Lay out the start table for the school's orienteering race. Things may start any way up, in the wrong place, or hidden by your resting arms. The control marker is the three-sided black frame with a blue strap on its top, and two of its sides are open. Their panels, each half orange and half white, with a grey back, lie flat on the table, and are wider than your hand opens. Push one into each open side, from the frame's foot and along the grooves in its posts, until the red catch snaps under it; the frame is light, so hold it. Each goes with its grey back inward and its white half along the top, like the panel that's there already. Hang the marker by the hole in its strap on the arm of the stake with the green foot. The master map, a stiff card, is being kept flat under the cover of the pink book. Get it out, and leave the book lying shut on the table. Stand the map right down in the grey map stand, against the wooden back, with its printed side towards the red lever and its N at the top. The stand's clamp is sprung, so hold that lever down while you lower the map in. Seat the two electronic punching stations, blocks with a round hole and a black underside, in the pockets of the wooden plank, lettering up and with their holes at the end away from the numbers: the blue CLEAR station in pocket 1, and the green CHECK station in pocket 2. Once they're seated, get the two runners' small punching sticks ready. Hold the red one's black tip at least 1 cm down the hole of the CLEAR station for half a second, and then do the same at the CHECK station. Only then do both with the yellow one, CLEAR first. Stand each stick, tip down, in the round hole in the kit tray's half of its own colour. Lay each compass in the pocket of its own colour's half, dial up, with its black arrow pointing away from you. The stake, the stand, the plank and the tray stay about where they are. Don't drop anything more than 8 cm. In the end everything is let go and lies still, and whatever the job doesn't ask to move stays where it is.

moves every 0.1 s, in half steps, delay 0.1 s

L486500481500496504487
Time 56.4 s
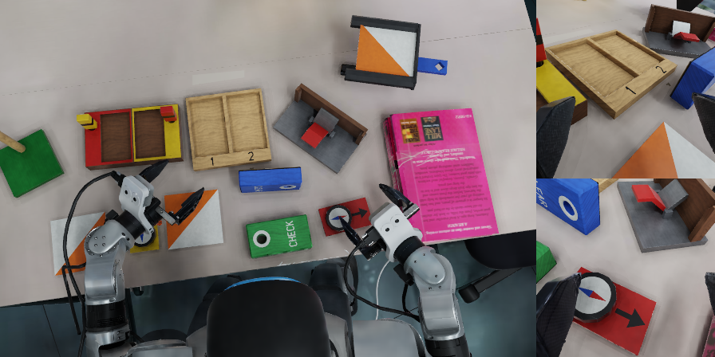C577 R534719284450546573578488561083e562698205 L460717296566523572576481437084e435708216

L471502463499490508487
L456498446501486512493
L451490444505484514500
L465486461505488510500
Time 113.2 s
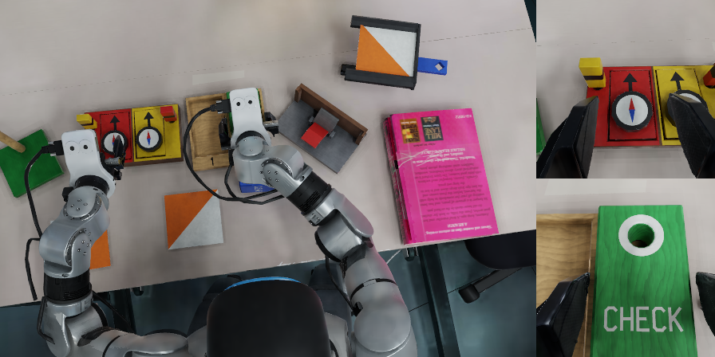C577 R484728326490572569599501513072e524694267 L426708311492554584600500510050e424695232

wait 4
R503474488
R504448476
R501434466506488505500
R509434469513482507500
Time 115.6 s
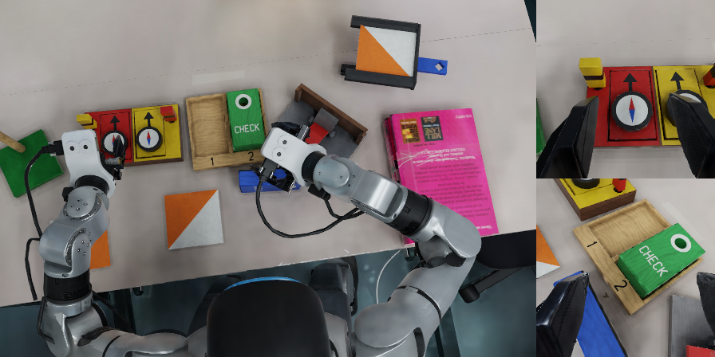C577 R492708304431559542541484590072e560682263 L426708311492554584600500510050e424695232

R519504484492466477500
R521506484490468475500
R523508484488470475500
R523510484486472473500
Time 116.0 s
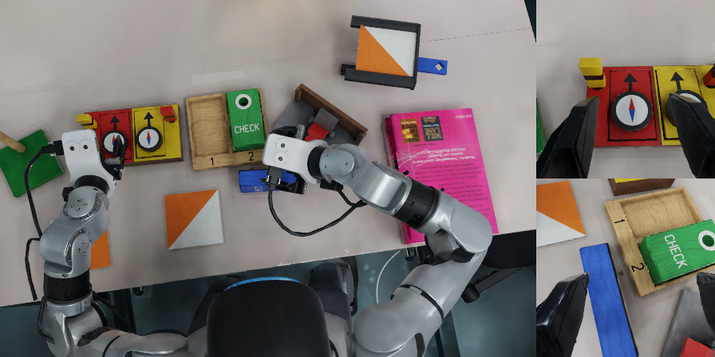C577 R494709299433571522517485597072e560676265 L426708311492554584600500510050e424695232

R525512488482476472500
R525514488482478472500
R523516490482482476500
R519516490484484479500
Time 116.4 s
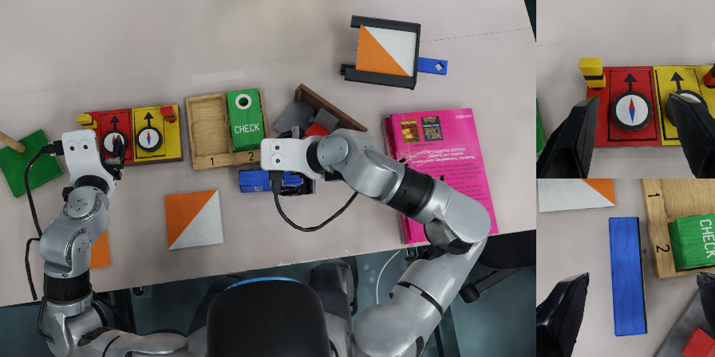C577 R497712295443582503498495600072e558671267 L426708311492554584600500510050e424695232

R510514499489492487500
R504514504495498494500
R499512508
R497510508
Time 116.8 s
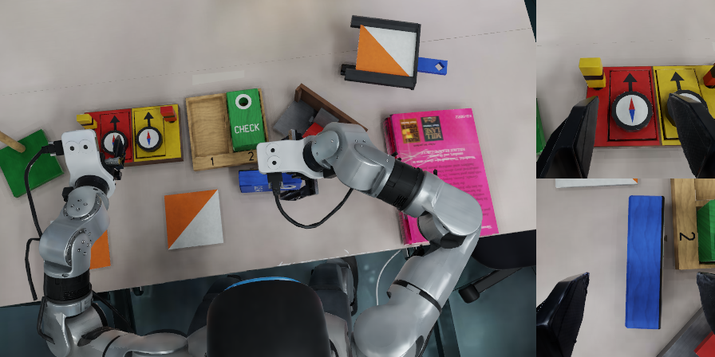C577 R498716293449586495492501600072e555671269 L426708311492554584600500510050e424695232

R499510508500504500500
R497510510
R499504510
R499498510
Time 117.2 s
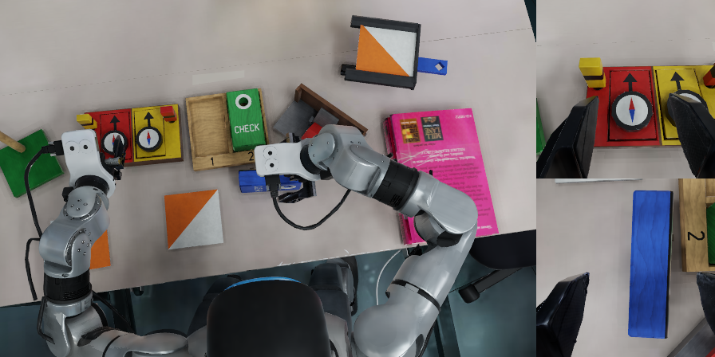C577 R498718293450586493491503600072e555672269 L426708311492554584600500510050e424695232

R501494510
R501494512
R501494512
R501494510
R501494510
R501494510
R501494510
R501494510
R501494510
R501494510
R501492512
R501494512
R501494510
R501492510
R501492510
R501492510
R501494510
R501492512
R501492512
R501492510
R501492510
R501492510
R501494512
R501492512
R501492510502504502481
R501492510502502502481
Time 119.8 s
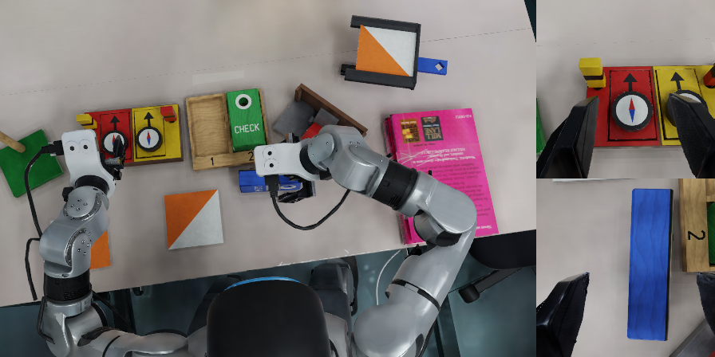C577 R498719293450587494492502600064e554672269 L426708311492554584600500510050e424695232

R501492510502504502490
R501492512
R501492512
R501492512
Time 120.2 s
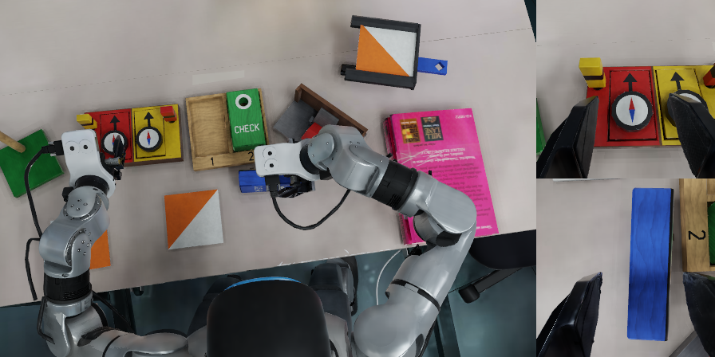C577 R498719293450587494491502600054e554672270 L426708311492554584600500510050e424695232

R495508516504506502500
R490520517504508502500
R492522519504508502500
R494518518504508502500
R495516516502506502500
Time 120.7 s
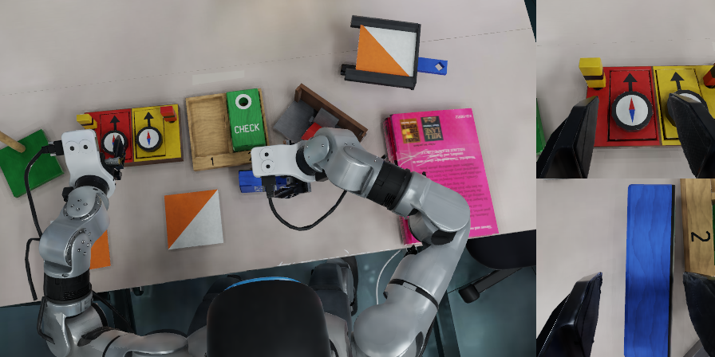C577 R496723294450587495493502600054e553674270 L426708311492554584600500510050e424695232

R495514514
R495512514
R499506512504504502500
R499506512504504502500
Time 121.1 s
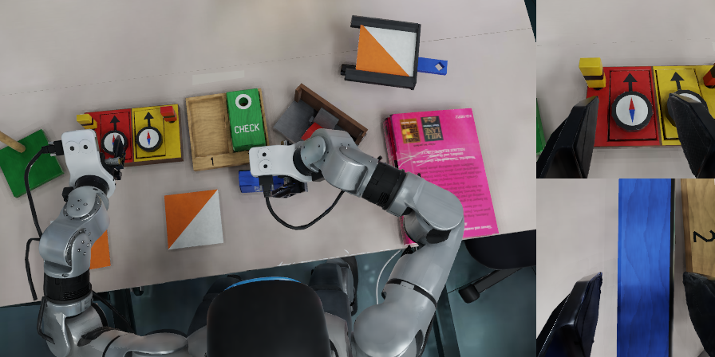C577 R495726294450587495494503600054e552676270 L426708311492554584600500510050e424695232

R497506510
R495510510
R497504510
R501498512
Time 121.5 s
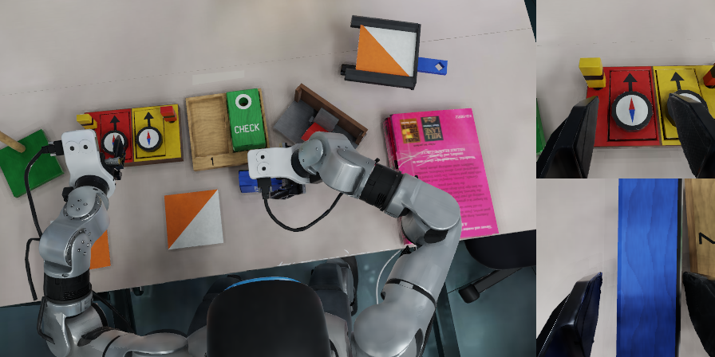C577 R495728294450586495493502600054e551677270 L426708311492554584600500510050e424695232

R501496512
R501496512
R501494510
R501494510
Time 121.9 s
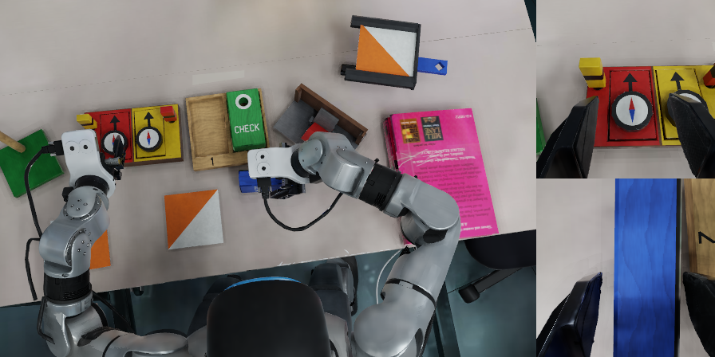C577 R495729294450587495494502600054e551678270 L426708311492554584600500510050e424695232

R501494510
R501494510
R501494510
R501494510
R501494508
R499494506
R502496504
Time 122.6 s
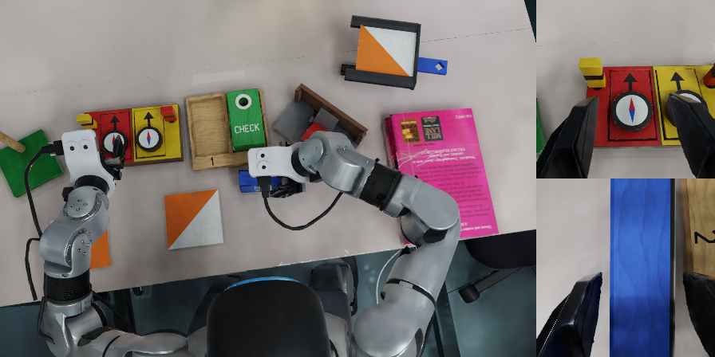C577 R495728295450586496494501600054e551678270 L426708311492554584600500510050e424695232

R502498504
R502498502
hold
hold
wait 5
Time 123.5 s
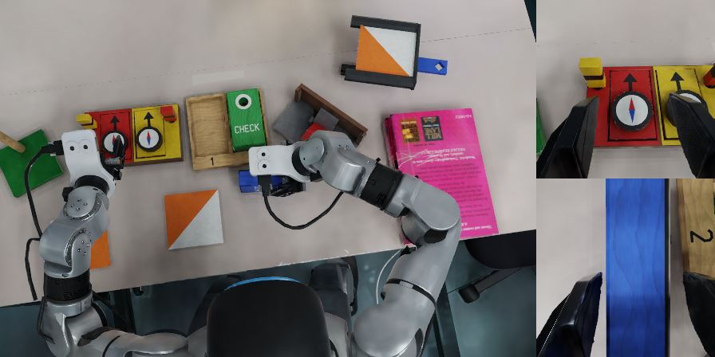C577 R495728296449586497495501600054e551678270 L426708311492554584600500510050e424695232

R500500500500500500461 L500500500500500500531
R500500500500500500461 L500500500500500500531
R500500500500500500475 L500500500500500500518
R500500500500500500486
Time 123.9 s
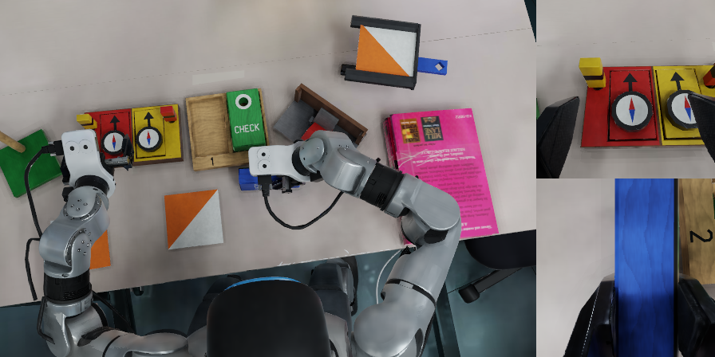C577 R495728296449586497495501600030e551678270 L426708311492554584600500510080e424695232

R500500500500500500486
R500500500500500500486
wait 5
R500478500 L510484495505510510500
R500458500 L521468490512518519500
R492438499499496508490 L533454485519528532500
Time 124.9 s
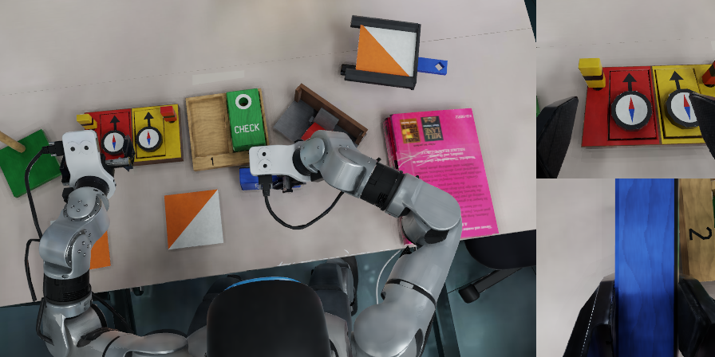C577 R496726296450587498496500600030e552676270 L427706310493552585600505505080e423694230

R480430498498492518490 L542448484525534536500
R478438500498492524490 L546444482529538541500
R474444500498490528490 L550446480530542543500
R476454502498492528490 L552448480532544545500
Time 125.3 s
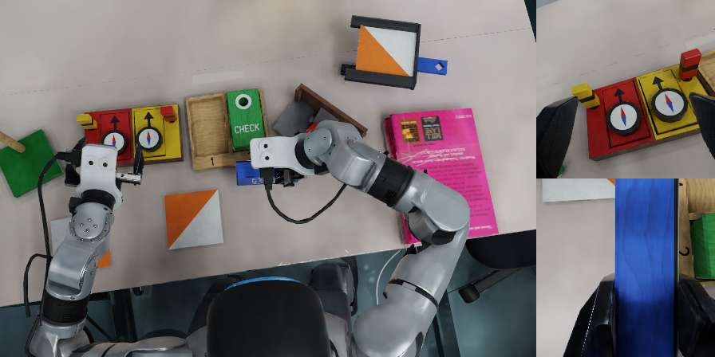C577 R493716296441581494492501600030e553673270 L435699306503539592595527485080e420690223

R478460504498492526490 L550448480534544547500
R482466502498494522490 L552454480536544547500
R484468503500494520490 L552458480536544547500
R488478499499496514490 L552468478534544547500
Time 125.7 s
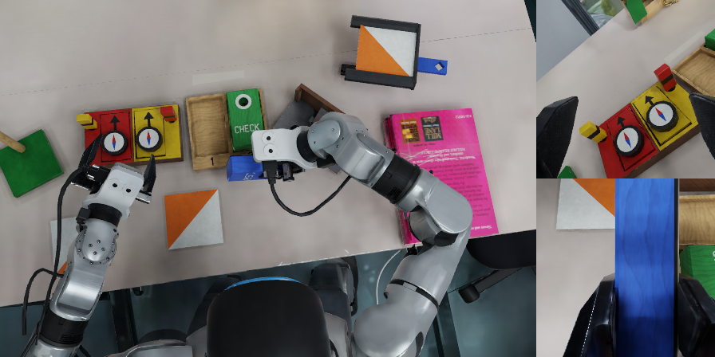C577 R490710296431572491488501599030e554674270 L444692302522523595575558469080e419686216

R492486501499498508490 L554478477532546547500
R496490502 L552488474532546549500
R496492500 L550494474532544549500
R496492500 L550506474530544549500
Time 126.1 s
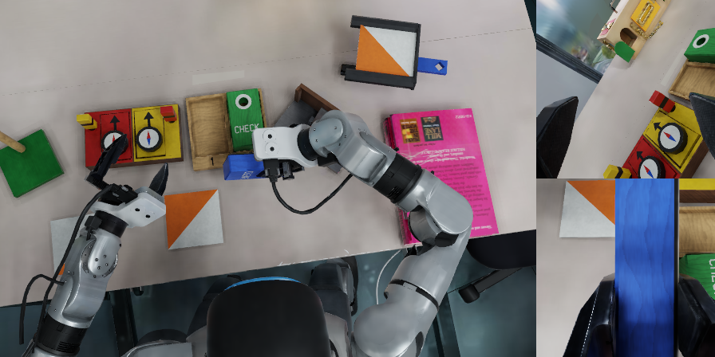C577 R489710296431571491488501599030e554674270 L452689298540514591550580466080e418684213

R494492499 L550512474528544547500
R496492500 L551524472528544547500
R496492500 L551528472528544547500
R494492499 L547534472528542547500
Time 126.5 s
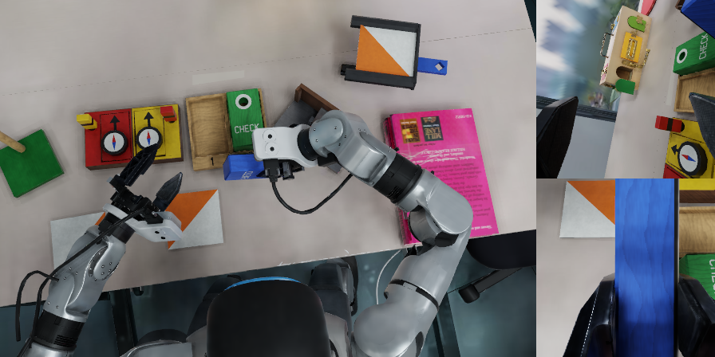C577 R489710296431571491488501599030e554674270 L461690294559512580516595474080e418683215

R496492500 L544538474526540544500
R496492500 L540542475523536540500
R494492499 L536546477519532538500
R496492500 L536546483515526531500
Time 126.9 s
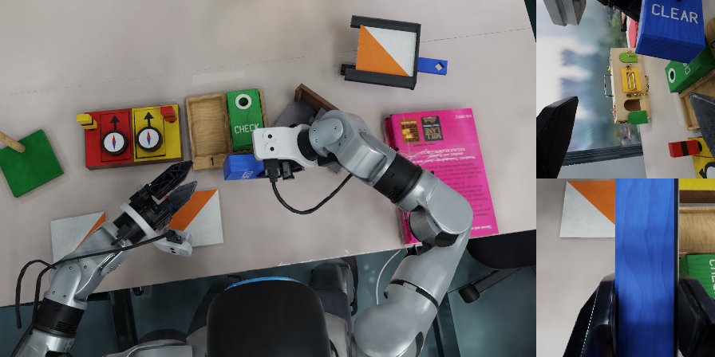C577 R489710296430571491488501599030e554674270 L469696290573518566486598489080e418684219

R496492500 L535542491514522525500
R496492500 L534534507507514513500
R496492500 L533526517500506504500
R496492500 L519518514
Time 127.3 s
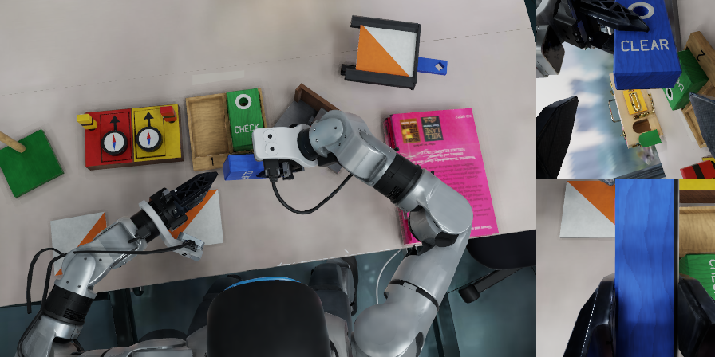C577 R489710296430571491488501599030e554674270 L476701290578521559475597499080e419687223

R496494500 L505512506
R496496500 L498508502
R498496500
hold
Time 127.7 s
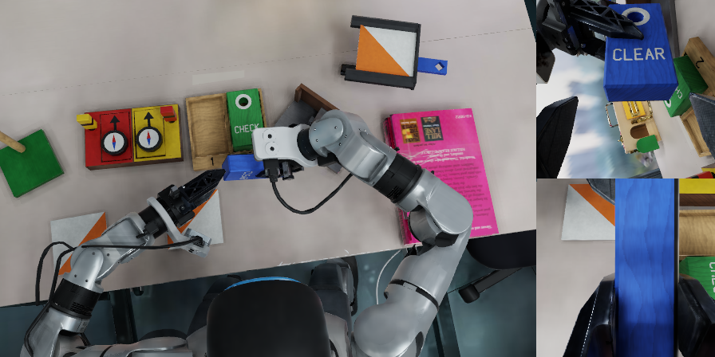C577 R489709296430570491488501599030e554674270 L477702291578522559475597497080e420689225

hold
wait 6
L515504511
L527508518
L525508518
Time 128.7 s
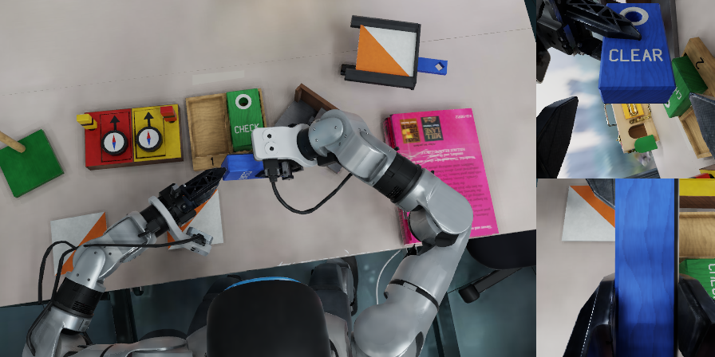C577 R489709296430570491488501599030e554674270 L479702292578520559477597497080e421690226

L517512515
L517508514
L519506516
L515506513
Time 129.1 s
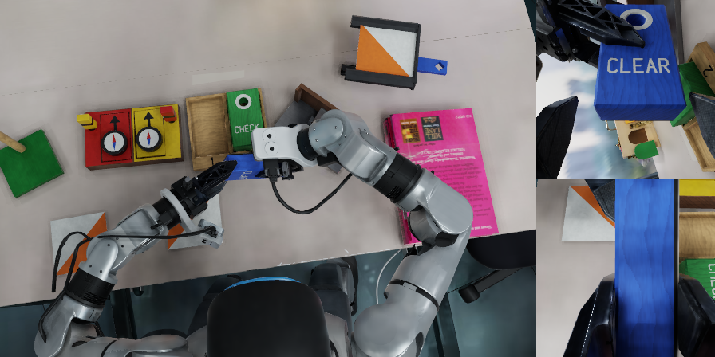C577 R489709296430570491488501599030e554674270 L483704295578521559477597496080e423693229

L509504509
L509504507
L511502509
L515502511
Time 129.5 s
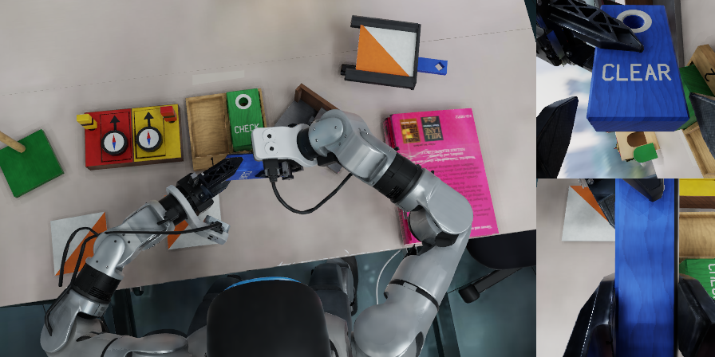C577 R489709296430570491488501599030e554674270 L484705296578522559476597496080e424695231

L511502509
L505500506
hold
L502496502
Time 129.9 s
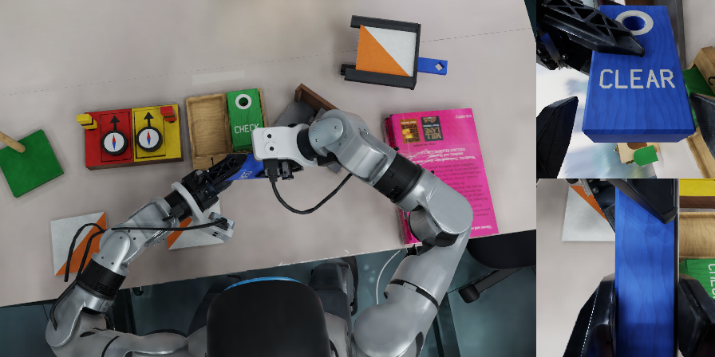C577 R489709296430570491488501599030e554674270 L486705297577522559476597495080e425695232

L502496500
L502496500
L502496500
L502496500
L502496500
L502496500
L502496500
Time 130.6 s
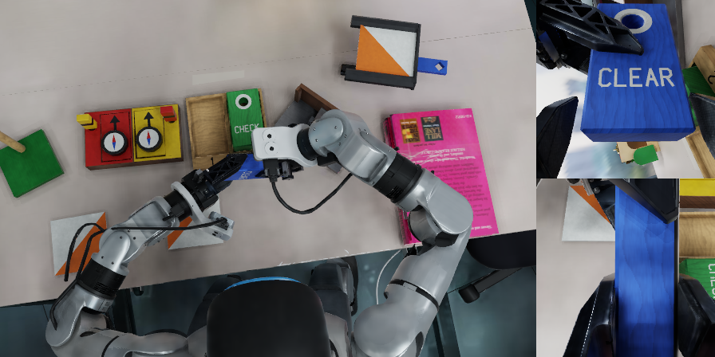C577 R489709296430570491488501599030e554674270 L486705297577522560475597496080e425695233

hold
hold
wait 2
L502500500500502502467
L500500500500502502467
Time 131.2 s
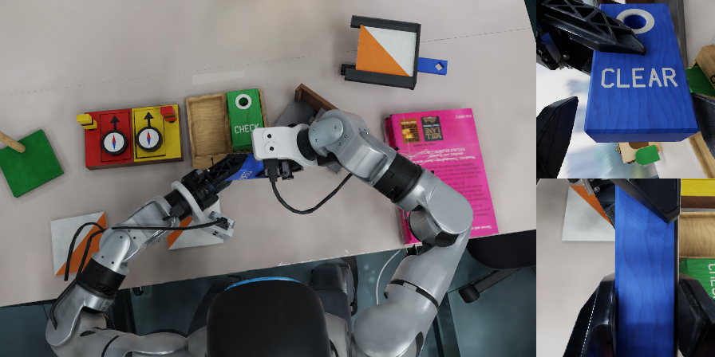C577 R489709296430570491488501599030e554674270 L486705298577522559475597497064e425695233

L500502500500500502479
L498500500500500500487
L498500500500500500487
L500500498500500500487
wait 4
R500502500500500500518
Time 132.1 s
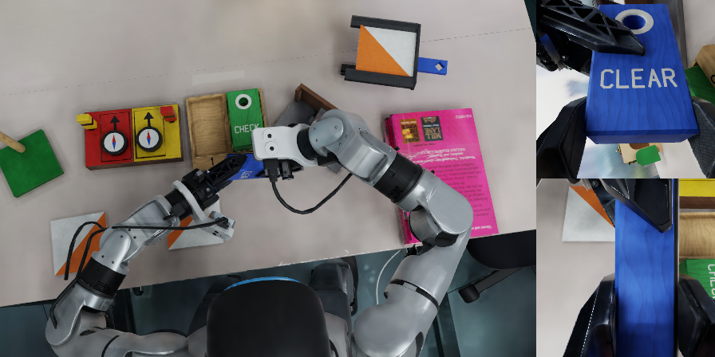C577 R489709296429570491488501599030e554674270 L486705298577523559474597497060e425695233

R500502500500500500518
R500502500500500500513
hold
hold
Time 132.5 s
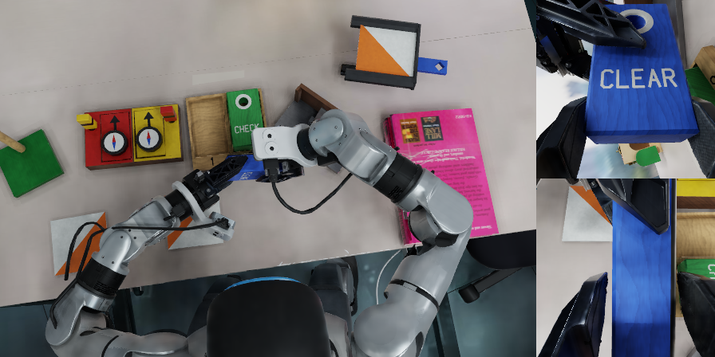C577 R489709296429570491488501599047e554673269 L486705297577523559474597497060e425695233

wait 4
R518482504 L500498502
R536462505
R552436506
R554420505502500504500
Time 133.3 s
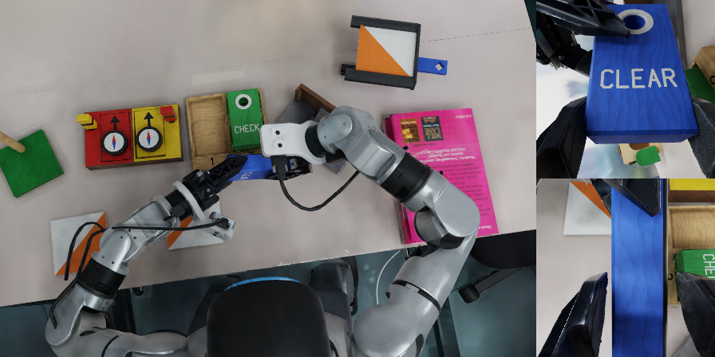C577 R495704298430571492489501599047e557670268 L486705297577523559474597497060e425695233

R560414501501506506500
R562412501501510510500
R566442498501514510500 L501470508501496486490
R568474498501516510500 L505444514500494474490
